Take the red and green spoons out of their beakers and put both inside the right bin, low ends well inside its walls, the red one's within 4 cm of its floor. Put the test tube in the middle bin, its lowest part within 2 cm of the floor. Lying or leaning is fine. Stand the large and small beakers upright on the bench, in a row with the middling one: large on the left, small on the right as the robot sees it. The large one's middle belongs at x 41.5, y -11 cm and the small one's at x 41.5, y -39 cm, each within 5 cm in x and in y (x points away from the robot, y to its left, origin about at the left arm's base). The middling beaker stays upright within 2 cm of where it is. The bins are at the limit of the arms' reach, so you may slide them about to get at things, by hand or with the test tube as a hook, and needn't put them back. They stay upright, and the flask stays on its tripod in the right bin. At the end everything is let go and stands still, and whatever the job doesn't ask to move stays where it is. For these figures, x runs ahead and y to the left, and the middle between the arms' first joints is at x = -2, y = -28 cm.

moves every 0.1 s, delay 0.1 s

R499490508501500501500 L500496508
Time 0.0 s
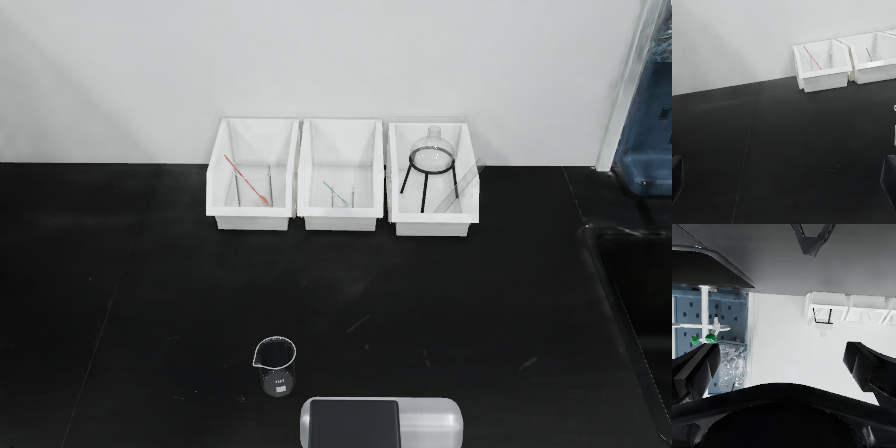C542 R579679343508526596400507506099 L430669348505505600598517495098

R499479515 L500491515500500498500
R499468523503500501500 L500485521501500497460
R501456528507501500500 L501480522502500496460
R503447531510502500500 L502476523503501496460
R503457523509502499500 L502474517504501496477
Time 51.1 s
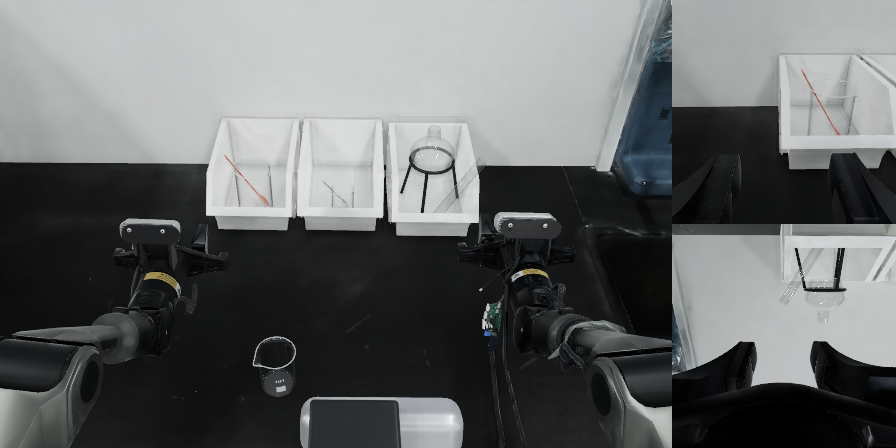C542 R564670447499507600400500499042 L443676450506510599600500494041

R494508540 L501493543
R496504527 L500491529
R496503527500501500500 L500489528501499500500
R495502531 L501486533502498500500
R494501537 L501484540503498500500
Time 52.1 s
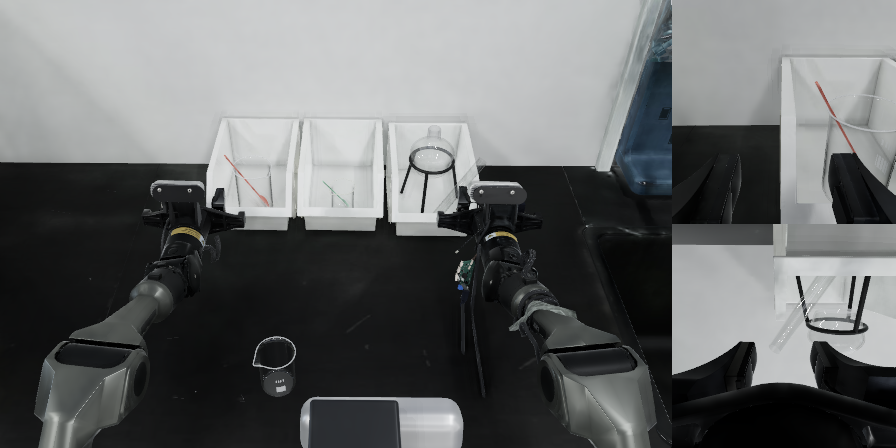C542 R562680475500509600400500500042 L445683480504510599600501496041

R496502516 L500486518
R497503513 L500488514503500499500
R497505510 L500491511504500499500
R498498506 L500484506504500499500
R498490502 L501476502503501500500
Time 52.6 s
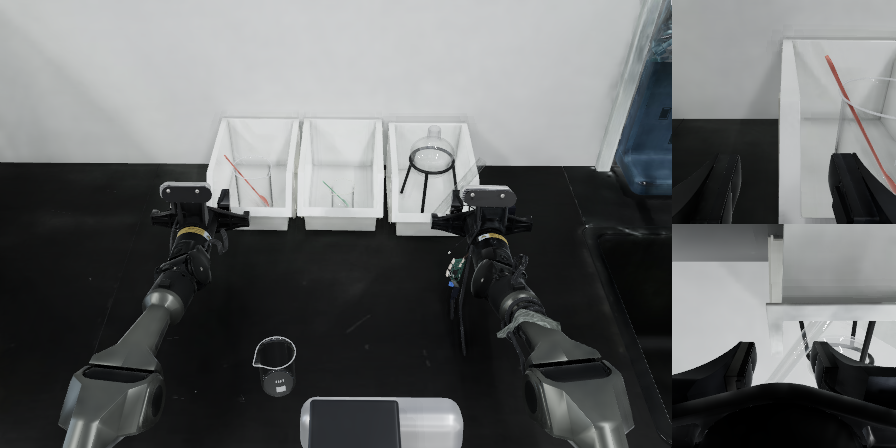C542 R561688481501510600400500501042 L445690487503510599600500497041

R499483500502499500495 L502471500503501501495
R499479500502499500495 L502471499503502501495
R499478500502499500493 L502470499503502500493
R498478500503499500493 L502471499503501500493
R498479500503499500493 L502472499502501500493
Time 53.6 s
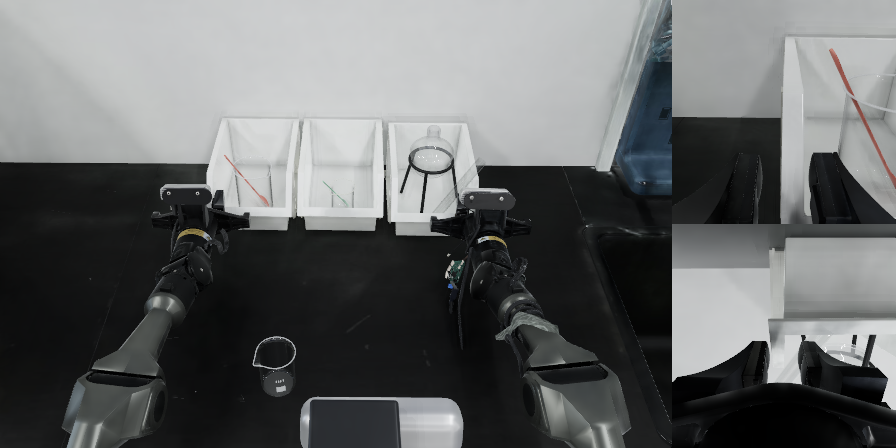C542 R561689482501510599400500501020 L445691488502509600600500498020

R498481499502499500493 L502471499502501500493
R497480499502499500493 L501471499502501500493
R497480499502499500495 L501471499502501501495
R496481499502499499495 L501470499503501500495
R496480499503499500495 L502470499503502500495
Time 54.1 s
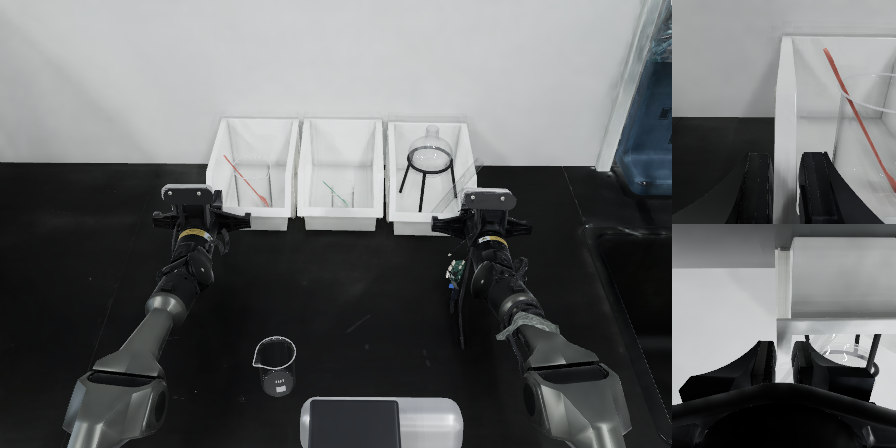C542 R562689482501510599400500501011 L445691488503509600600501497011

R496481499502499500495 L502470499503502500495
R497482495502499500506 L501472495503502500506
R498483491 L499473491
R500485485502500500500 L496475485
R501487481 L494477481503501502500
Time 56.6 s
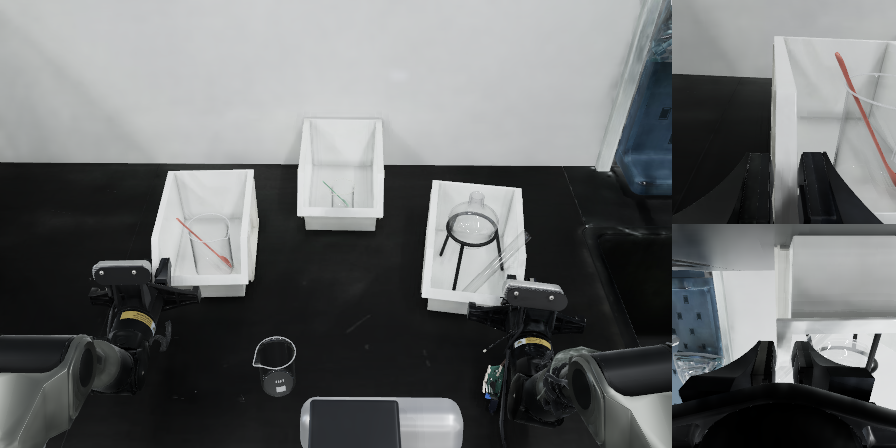C542 R572689432513507599401500513011 L430691445502509600600497498010

R500515485495499499500 L499499495498501504500
R500515485495499499500 L500499495498501504500
R501515485495499499500 L500499495498501503500
R501515488495499499500 L500499496498501503500
R500515488495499499500 L500499496498501504500
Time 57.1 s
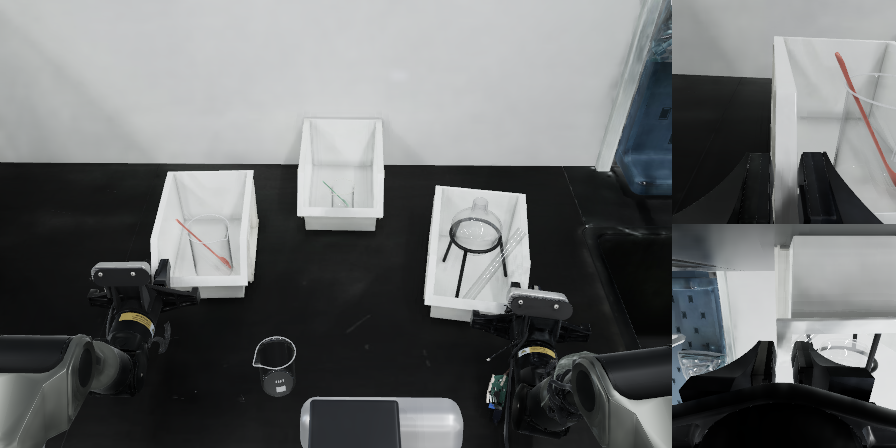C542 R572689428513508599401500514011 L430691445502509600600497498010

R500515487495498499500 L500499496498500504500
R500515487495498499500 L500499496498501503500
R499515489495498499500 L500499496498501504500
R500515492496499499500 L499499496499500503500
R500515494496499499523 L500499496498501503523
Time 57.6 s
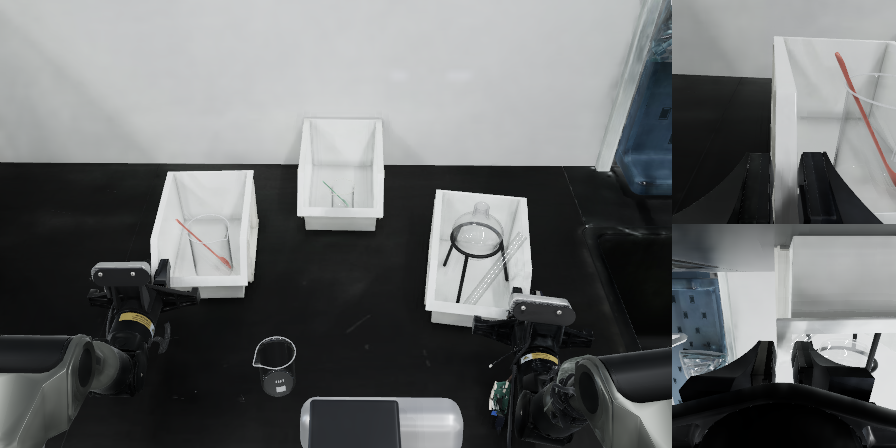C542 R572689426513508599401500513011 L430691445503509600600497498010

R500515494496499499523 L500499496498501504523
R500513495496499499513 L500498496499501503513
R499510496497499499500 L500498496
R499510496 L500498496
R500510496 L500499496
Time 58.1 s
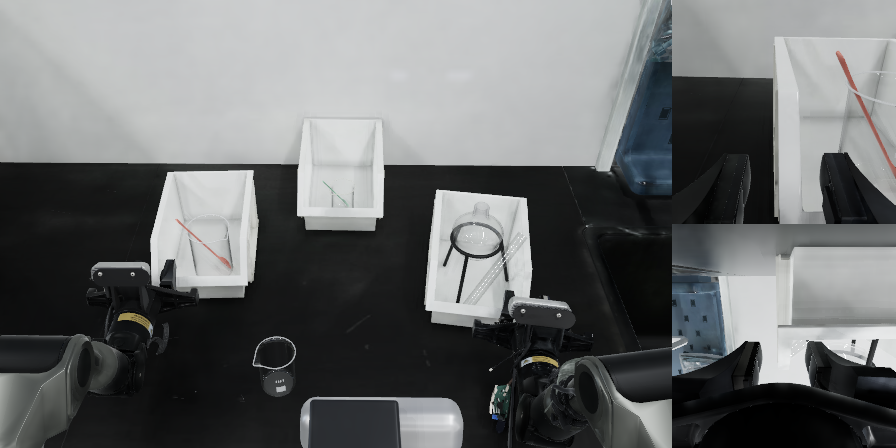C542 R572691425513510599401500513033 L429691444503509600600499497032

R500510496 L501499496
R499509497 L501499496
R500509497 L500499496
R500509497 L500499496
R500509497 L500499496
R500509497 L500498496
R500509497 L500499496
R500508497 L500499496
R500506498 L500499496
R501504499 L500499496
R501504499 L500499496
R501504499 L500499497
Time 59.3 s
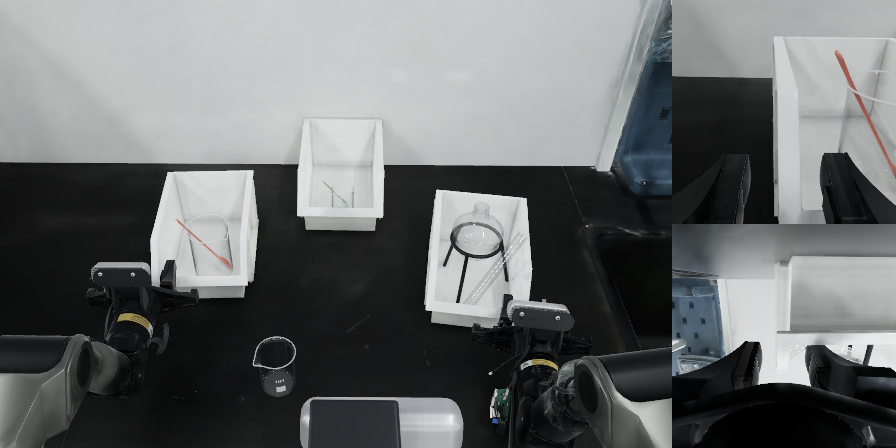C542 R572692425512511599401501512033 L430691444503509600600500497032

R501504499 L500499498
R501504499
R501504499
R501503499
R501503499
R501503499
R501503499
R501503499
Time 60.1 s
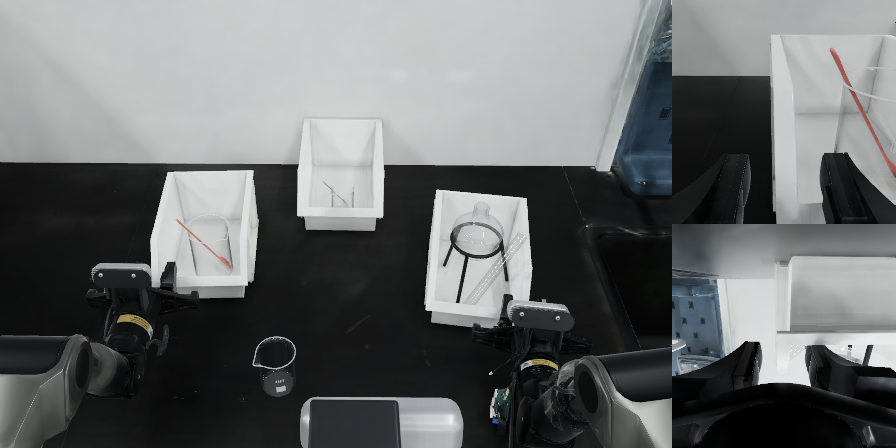C542 R572692425512511599401501512033 L430691443503510599600500497032

R501503499
R501503499
R499495490498499500500 L500492493
R497488481496498500500 L500486486
R494484479492496504500 L502478478
R491480482490494508500 L504471474501500500500
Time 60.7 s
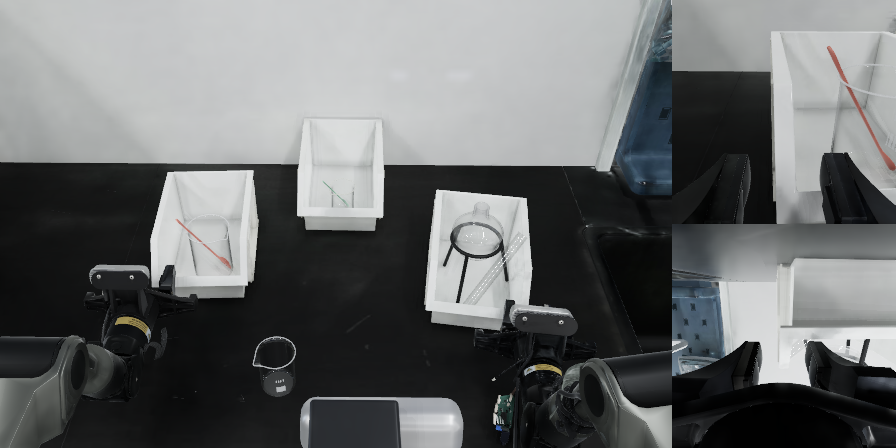C542 R572691420511515598401501511033 L430690440503512599600500497032

R488479491490494513500 L512470473502503501500
R488482497488495515500 L519472473502504502500
R491487501491496512500 L519481481501504502500
R492487503491497512500 L526484482501506503500
R492484504491498512500 L529486481501507504500
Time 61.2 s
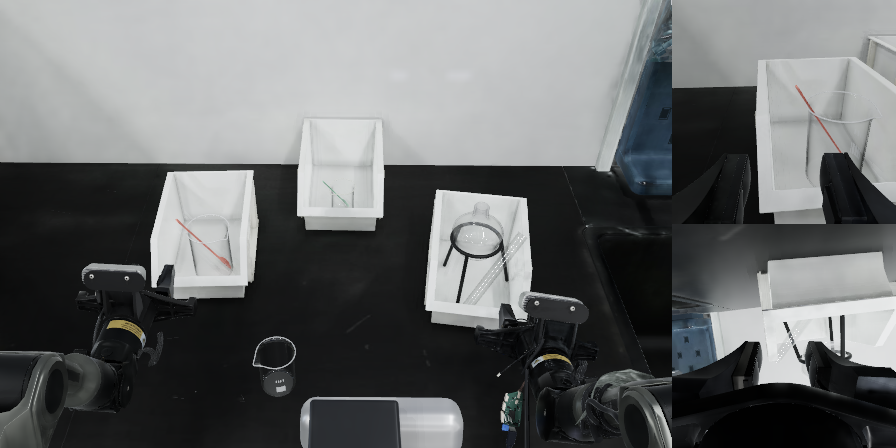C542 R568688416501532595401487505033 L434679430507511599600503493032

R492483505492498512500 L529487482502507503500
R492484505491499512500 L532487481502507504500
R491485506490500512500 L534487481502508504500
R492486505491501510500 L532488482501507504500
R493487507492503509500 L533489482501507504507
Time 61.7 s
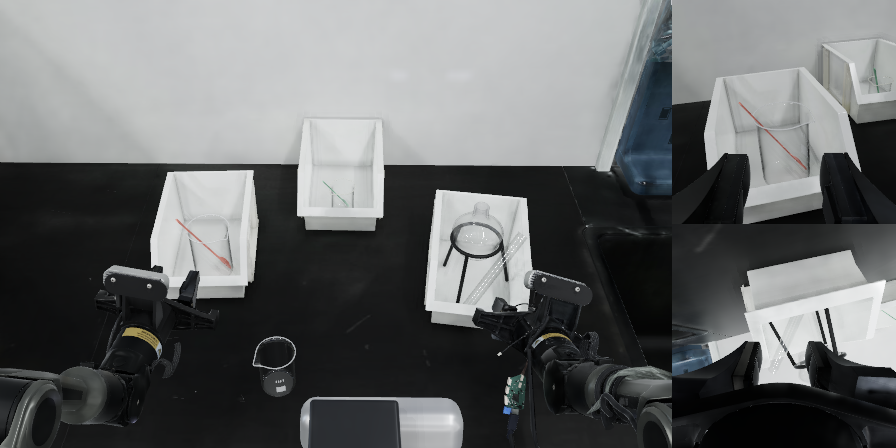C542 R565686416494546589404473507033 L446673421517510598598509482032

R493489509492504509500 L535491482501507505507
R493490510493504508500 L533493483500507504500
R492491511493503508500 L534494484500507505500
R490494512492502508500 L535496483500507506500
R489496511492501508500 L533497485500506506500
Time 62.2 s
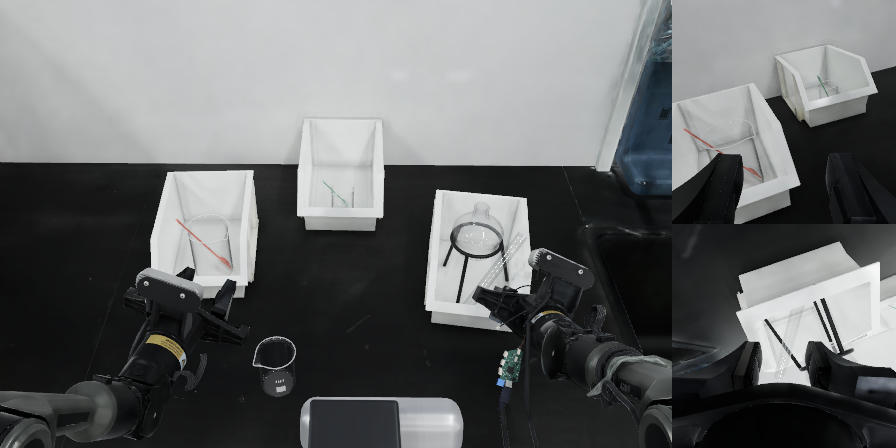C542 R565685418494554584408465516033 L459667413527510596595517472039

R489497510492503507500 L534499485499507506500
R490497510492502508500 L537500485499507507500
R491495507494504505500 L526503490498505504500
R492494506494505504500 L522504492498504504500
R494494506494508503500 L526503491499505505500
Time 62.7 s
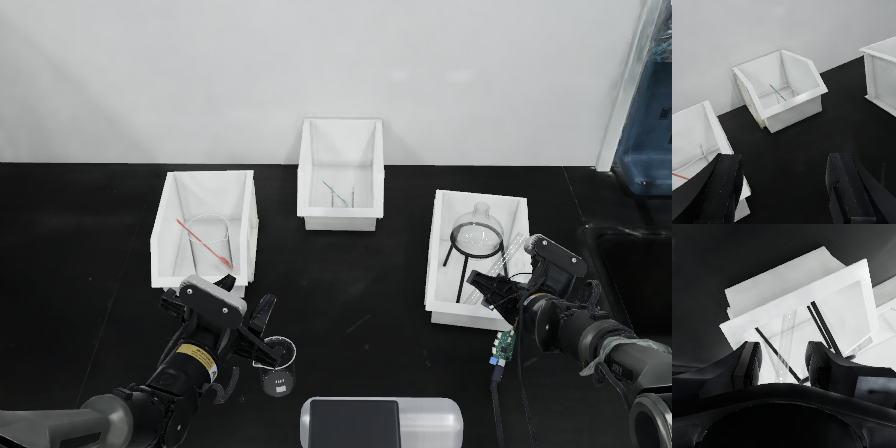C542 R562686422491563577412458524033 L473665405537513592588527461039

R496494507494511502500 L535502488499507507500
R496494507495510502500 L536501488499507507500
R497496508496508502500 L533500490500506506500
R498497509497506501500 L528499493500505504500
R498498509498504501500 L524499495500505504500
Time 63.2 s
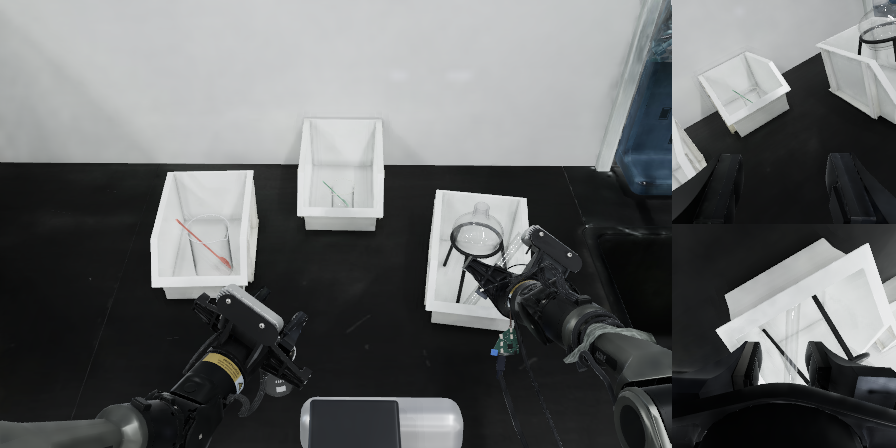C542 R562687425498568573418457538033 L485665399545517588580536452039

R498497507498503501500 L521499496500504503500
R498495506 L517500498500503502500
R498495506 L515500499
R498495506 L513500500500502500500
R498496506 L512500501500502500500
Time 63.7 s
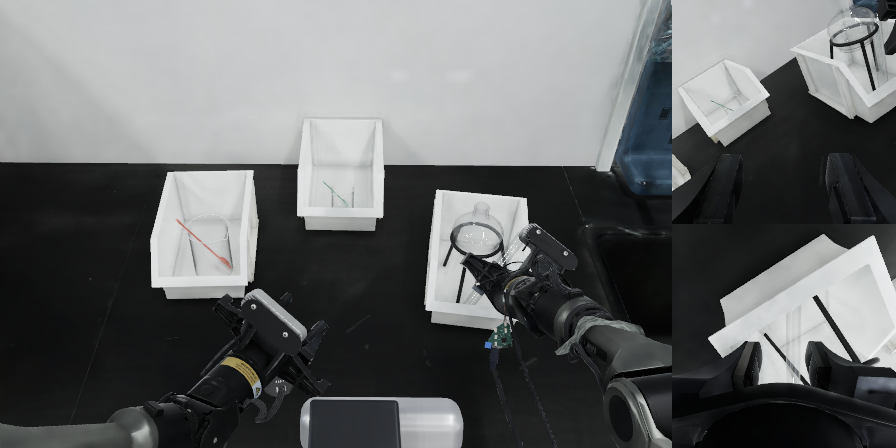C542 R562689427499570572420457541033 L491665396548519585576540448039

R498496507 L512500501500502501500
R498495507 L513500500
R498495507 L513500500500502501500
R497493505 L509500502
R497492503 L506500503
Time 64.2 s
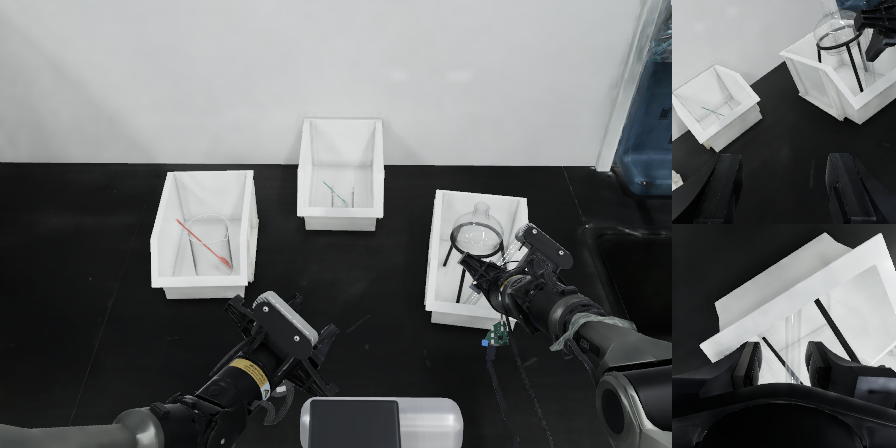C542 R562691430499570571420457541033 L494664394551521584573542446039

R498491501 L505500503
R498491501 L505500504
R498491501 L505500504
R498490501 L505500504
R498491501 L505501504
R498491501 L505501504
R498491500 L505501504
R498491500 L505501504
R498491501 L505501504
R498491501 L504502503
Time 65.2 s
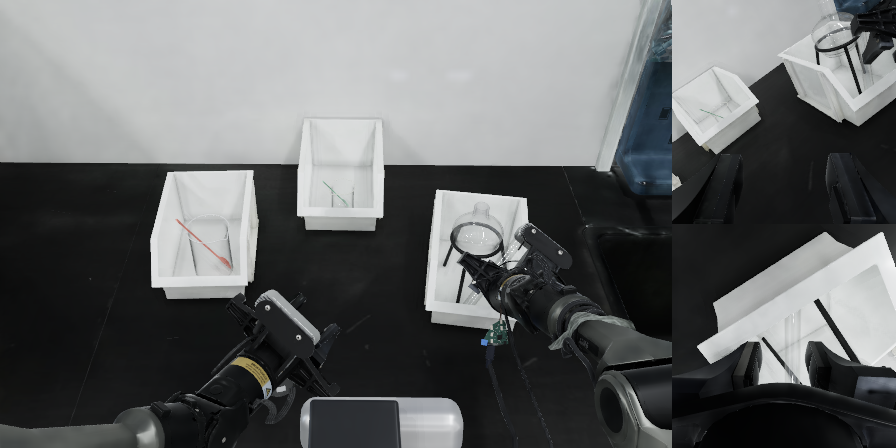C542 R562692430499570571420457541033 L495664394551520584572542445039

R498491501 L502503502
R498490501 L501502502
R498491501
R498492500
R499492500
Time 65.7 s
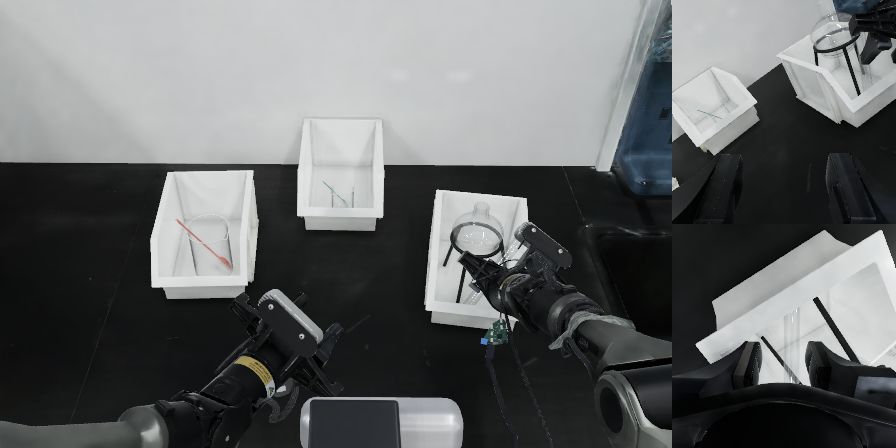C542 R562691430499570571420457541033 L496664394551521583573542445039

R499493500
R499493500
R499492500
R499492500
R500492500
R500492500
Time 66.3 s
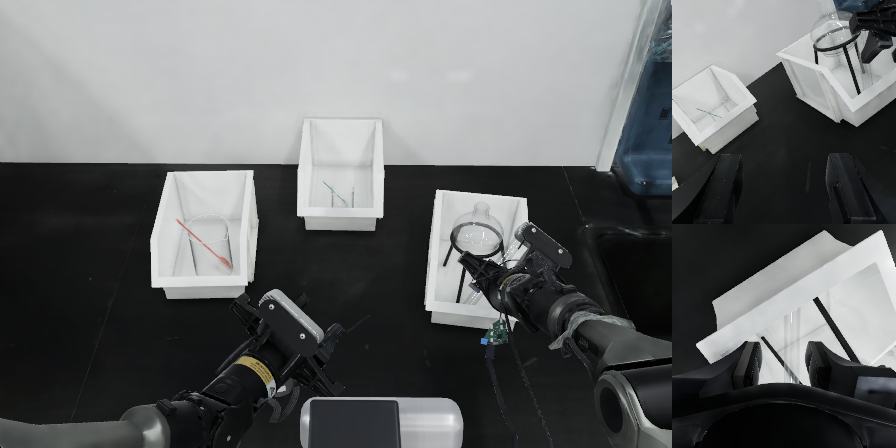C542 R562691430499570571420457541033 L496665395551521583573541445039

R499492500
R499492500
R499492500
R498492506502499500493
R498492511502497501493
R497492511502497501500
R497492511503497501500
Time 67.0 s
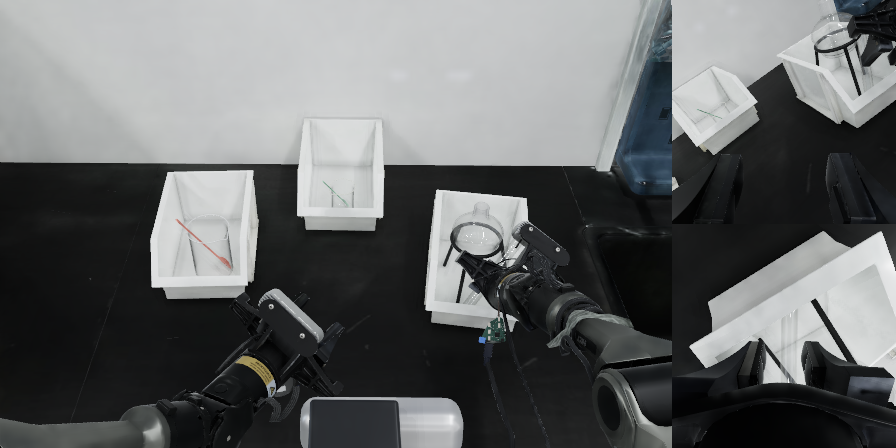C542 R561692431498570571419457540027 L496664395551520584573541445039

R499492511503498501500
R500492512503498501500
R500491510503499501500
R500491509503499501500
R499491510503500501500
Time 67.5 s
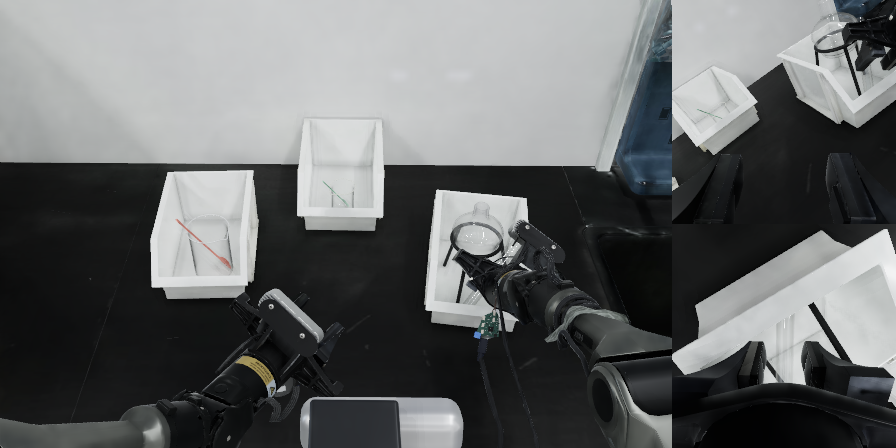C542 R560694434495571571418456538027 L496664395551520584573541445039

R500491511503500501500
R500490509503500501500
R500489506503500501500
R501488504503500501500
R501487504503501501500
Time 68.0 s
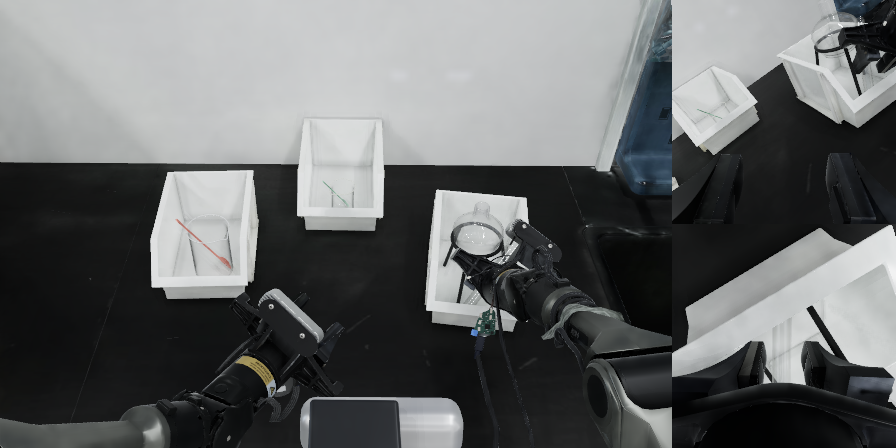C542 R560695436494570571418456537027 L496664395551520584573541445039

R501487504503501500500
R501487503503501501500
R501487503503500501500
R500488503
R501487503
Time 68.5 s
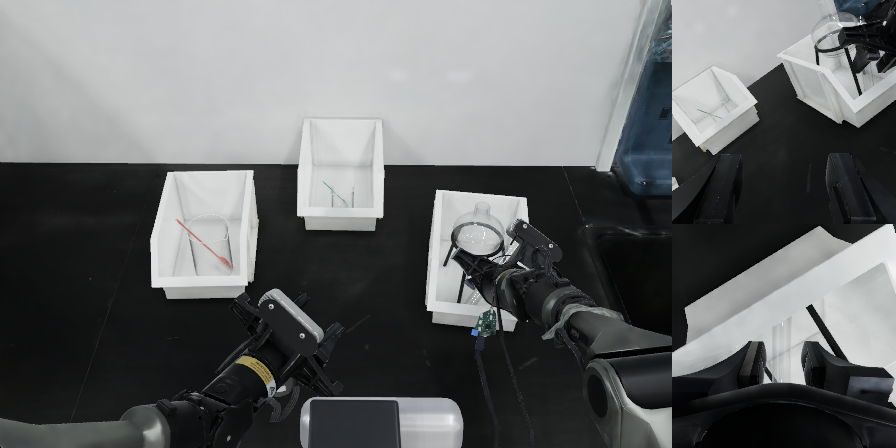C542 R560695436494570571418456537027 L496664395551520584573541445039

R501488503
R501488503
R501488503
R501488503
R501489505
R500491507
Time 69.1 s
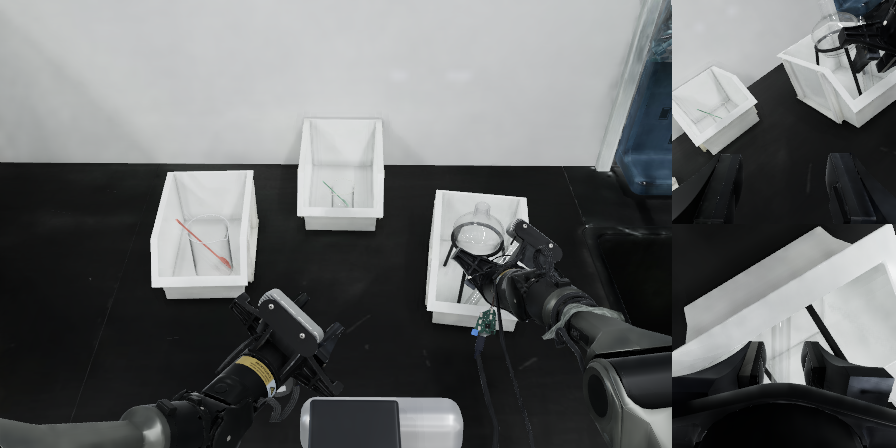C542 R560695436494570571418455537027 L496664395551520584573541445039

R500493509
R500495509
R500496509
R500496509
R501495507
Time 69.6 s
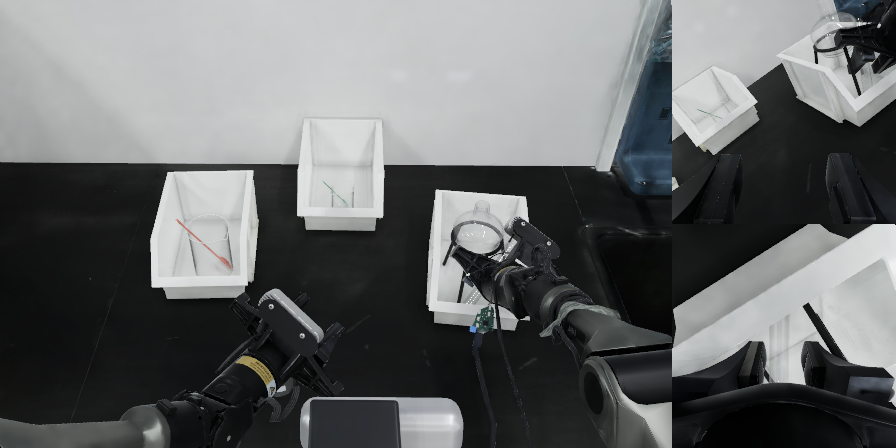C542 R559696439494570572418455536027 L496664395551520584573541445039

R501493505
R501493504502501500492
R501493503502501500492
R501493503502501501486
R499491502502500501488
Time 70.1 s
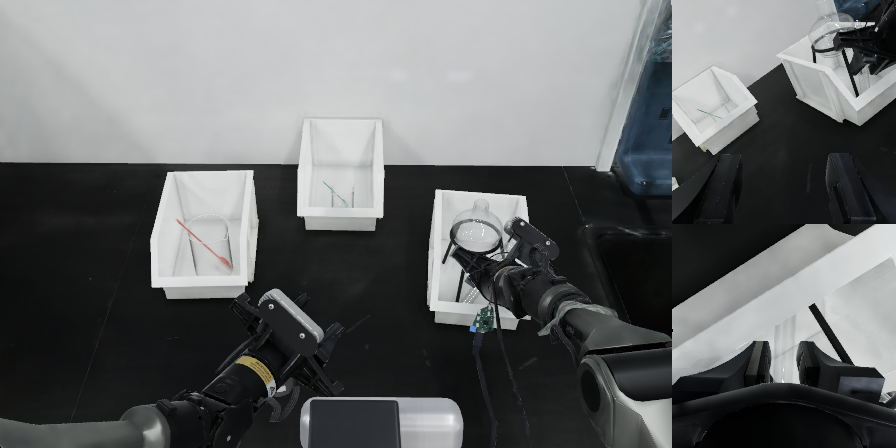C542 R560697440494570572418456536019 L496664395551520584573541445039

R499491502502500500489
R499491502502500500493
R499492502502500500493
R499491502502500500493
R499492502
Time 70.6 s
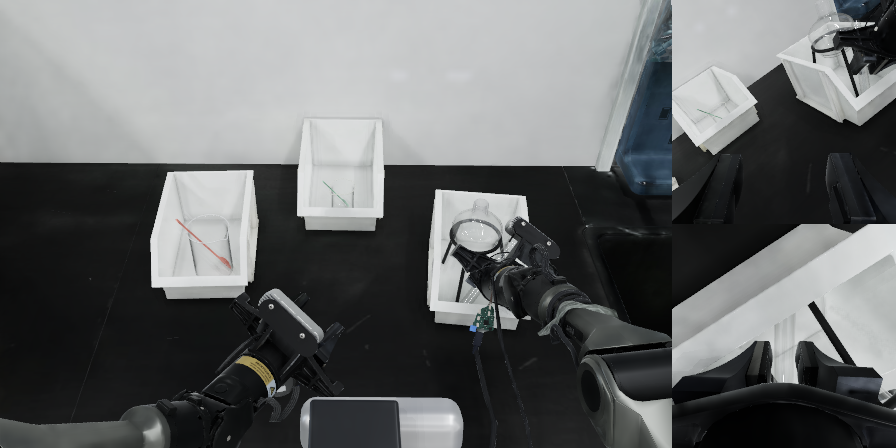C542 R560697440494569572419455537017 L496664395551520584573541445039

R499492502
R499492502
R499492502
R499492502
R499492502
R499492501
R499492502
R499492502
R499492502
R499492501
R499492501
R500491501503500500490
R501489500504500500490
R502487499505500499490
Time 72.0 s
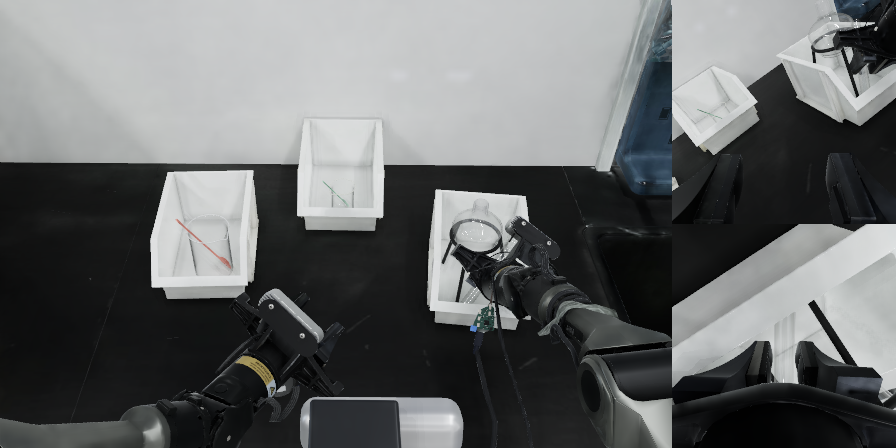C542 R560696440495569572419455537017 L496664395551520584573541445039

R503486497505501499490
R503485497505502500490
R503486496505502501490
R502487496504503501490
R501488495504503501490
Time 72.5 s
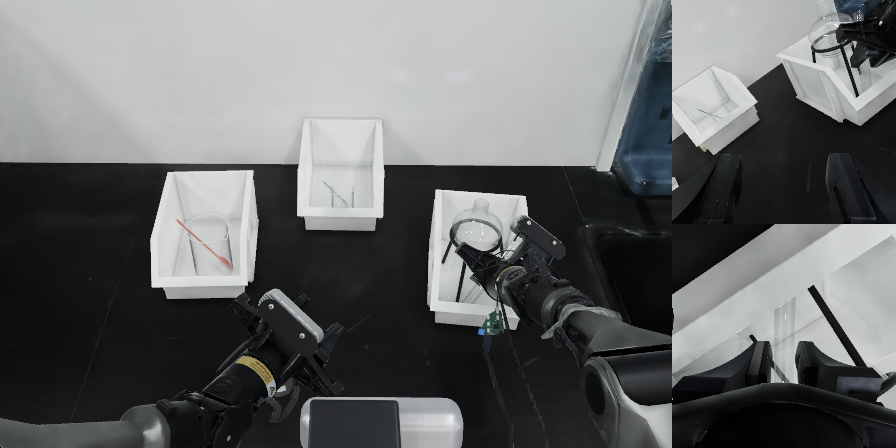C542 R562694440497565576419454536017 L496664395551520584573541445039

R501488495503504502490
R500489494501504502490
R501490494500504502490
R501491493499504502490
R502492492499505503490
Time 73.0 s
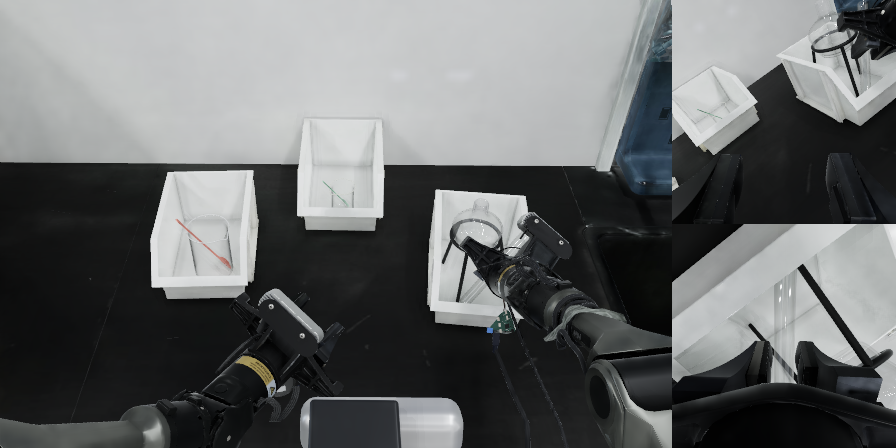C542 R563690439499562579422450538017 L496664395551520584573541445039

R503492491499505503490
R504492491499506504490
R504492491498506503490
R505493491498506503490
R505493491498506504490
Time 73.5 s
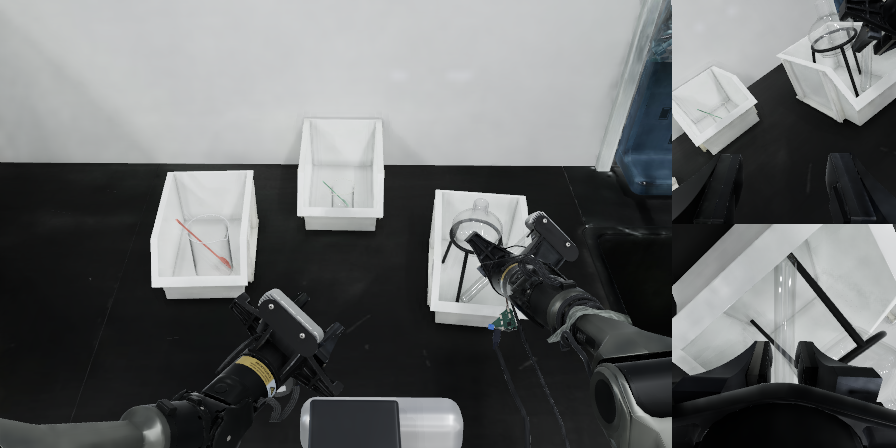C542 R564688438500561579427446542017 L496664395551520584573541445039

R505493491498507505490
R505493491497508505490
R505493491497508505490
R506492491496508505490
R505491492497508505490
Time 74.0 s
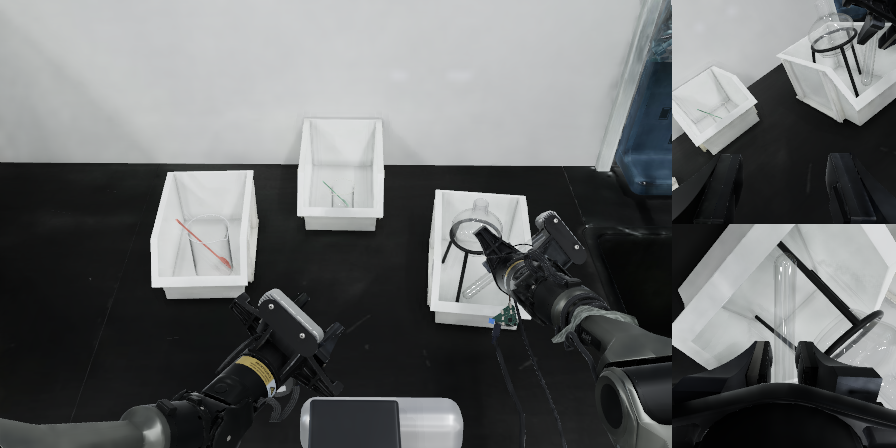C542 R565686436502562578435442548017 L496664395551520584573541445039

R504490493497508505490
R503484493498507506490
R501479492498507508490
R497474487499504507490
R494471482500501506490
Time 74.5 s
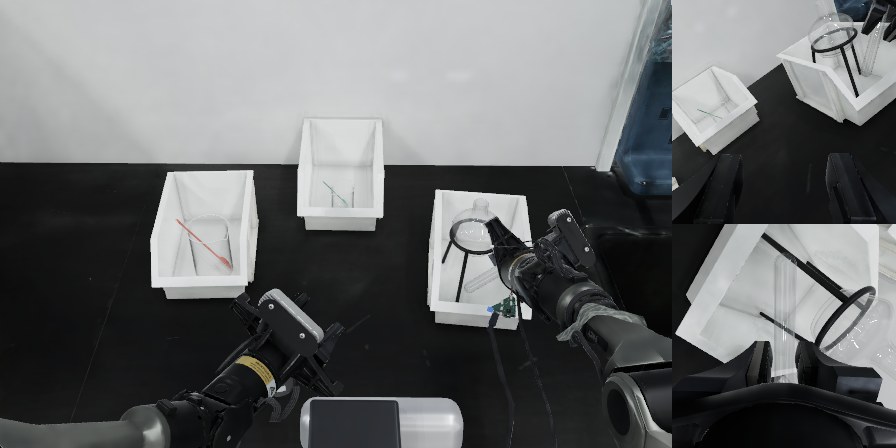C542 R566681433504565576447437556017 L496664395551520584573541445039

R487470475502495502490
R480472468502491500490
R470479470502488498490
R462484475503487499490
R465490482502488499490
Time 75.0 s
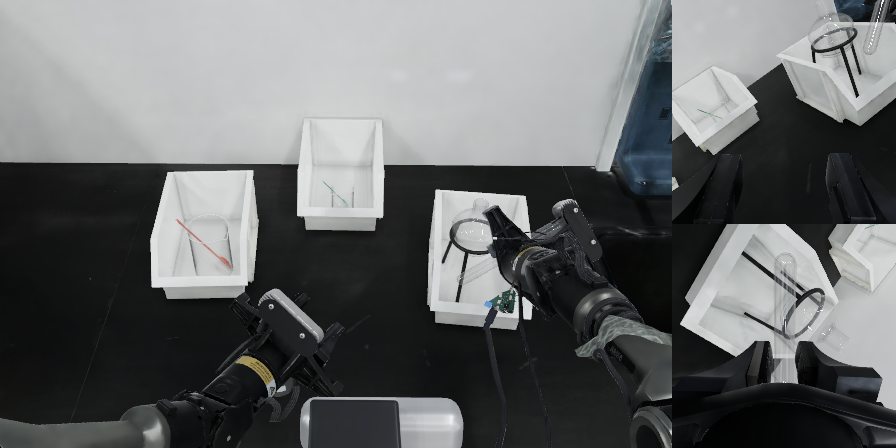C542 R559669424495562579446432550017 L496664395551520584573541445039

R463493486503489499490
R459493488503488499490
R460493489503489500490
R458493489503489500490
R457492488504489500490
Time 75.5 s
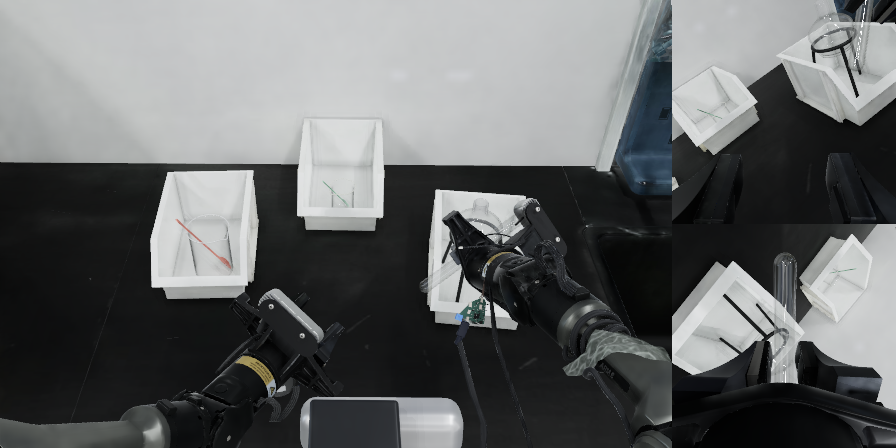C542 R546665420485559579439431540017 L496664395551520584573541445039

R460493489504489500490
R462492490504489501490
R465493491503490501490
R469493492503492501490
R473493493503493501490
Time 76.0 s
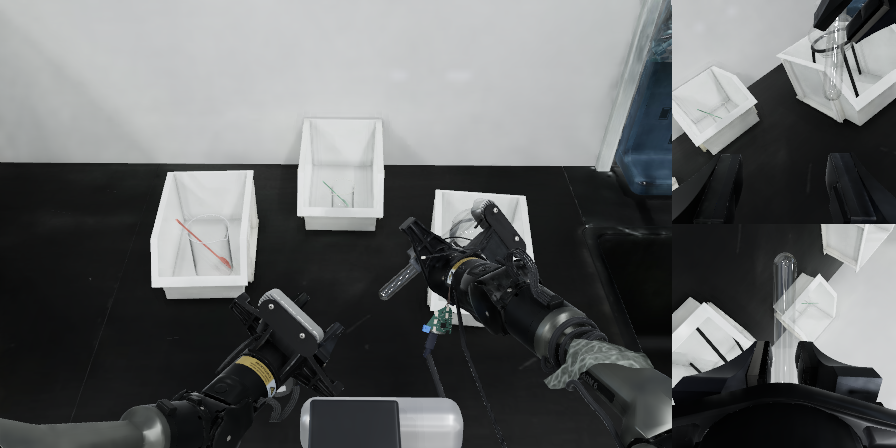C542 R530663416472556578435429528017 L496664395551520584573541445039

R479492496503494501490
R482492498503495501490
R483492498503496501490
R485494498503496501490
R486495499503497501490
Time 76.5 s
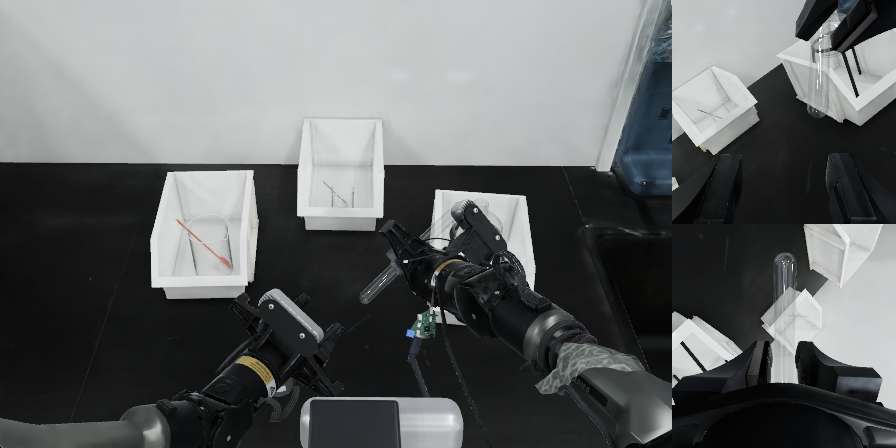C542 R523661414467554577434428523017 L496664395551520584573541445039

R486495499503496500490
R486495499502497501490
R487495499502497500490
R490497500502497501490
R492499501
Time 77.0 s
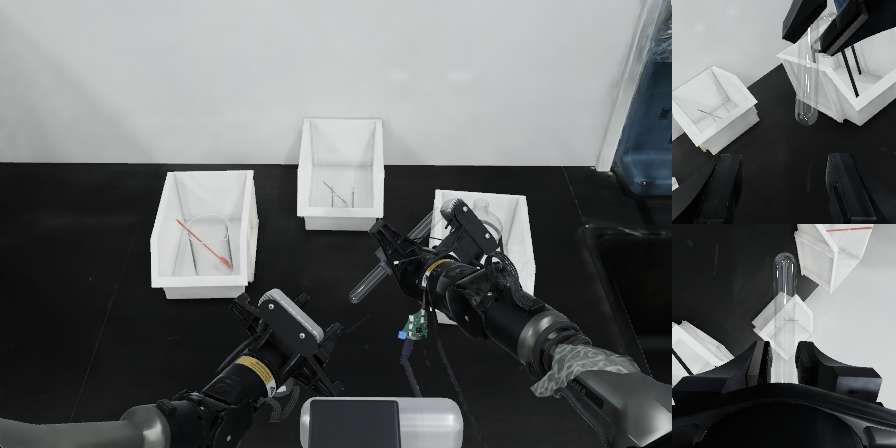C542 R519660413464553577434428519017 L496664395551520584573541445039

R494499501
R495500501
R495500501
R495500501
R495500501
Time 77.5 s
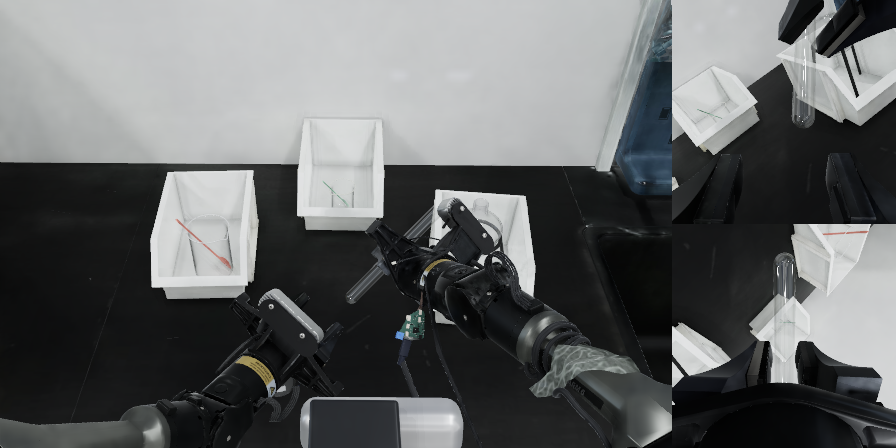C542 R518659413463552577434427518017 L496664395551520584573541445039

R495500502
R495500501
R495500501
R495500501
R496500502
R496500502
R496500502 L507499506500502499494
R495500501 L515499512500504498494
R495500501 L521498517499505497500
R495500501 L522499518499506498500
R496500502 L514500513499505499500
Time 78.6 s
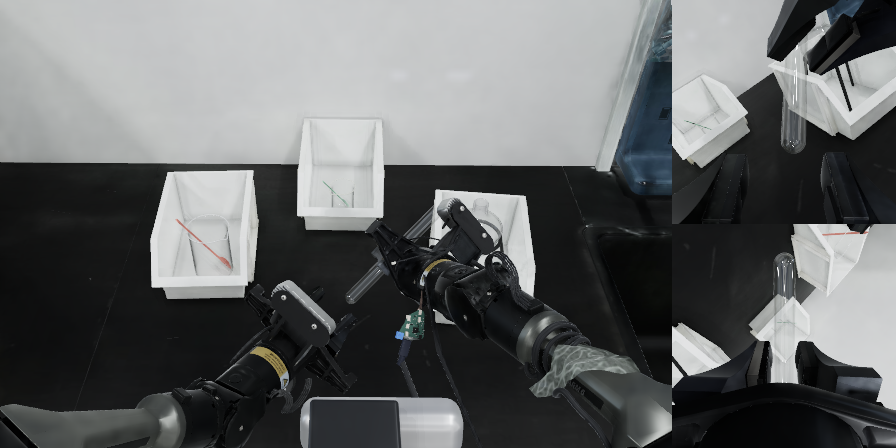C542 R518659413463552577434427518017 L500664397554519582573539443034

R496500502 L510501512498503499500
R496500501 L509501512
R496500501 L506500509
R497500501 L505500509500501501500
R497500502 L504499508
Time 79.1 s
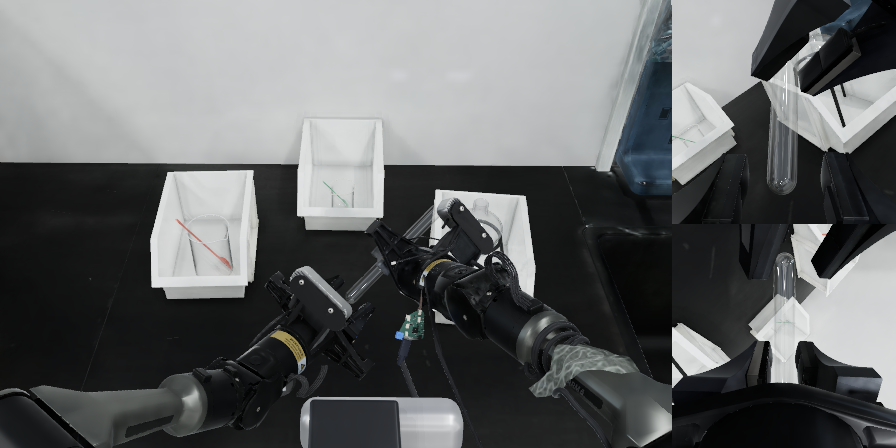C542 R518659413463552577434427518017 L506665403558519579571536440034

R497500502 L504499508
R497500501 L501498506
R497500501 L500497506
R497500501 L501497507
R497500501 L502497507
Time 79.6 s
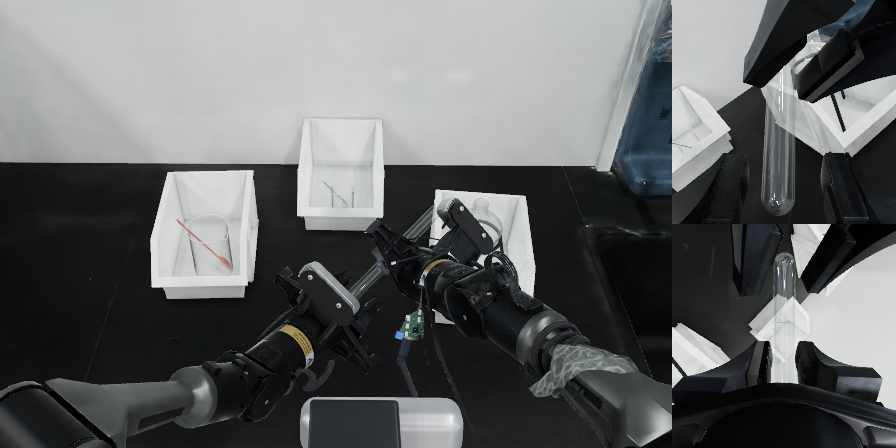C542 R518659413463552577434427518017 L509665406559519579570537439034

R497500501 L502497507
R497500501 L500497505
R497500501 L498496503
R498500501 L497496501
R498500501 L497495500
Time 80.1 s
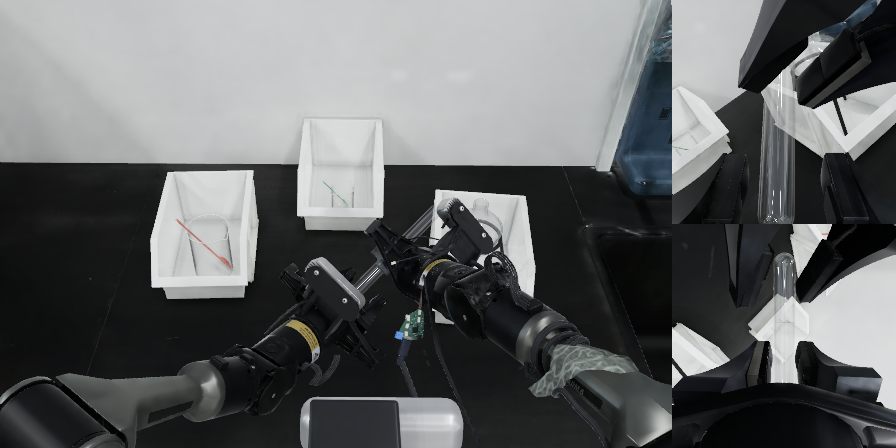C542 R518659413463552577434427517017 L511666408559519579570537439034

R498500501 L497495500500500500492
R498500501 L497495500500500500492
R498500501 L497496500500500500485
R498500501 L497495501500499500485
R498500501 L498496500500500500487
R498500501 L498496499500500500489
